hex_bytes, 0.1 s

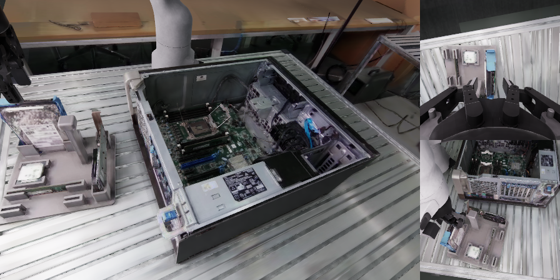R -326 294 342, 0 100 0, -25 0 97, 48. Camera 492, 11 75 65, 99 -15 0

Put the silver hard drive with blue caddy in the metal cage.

7FF80283C8008008006E7
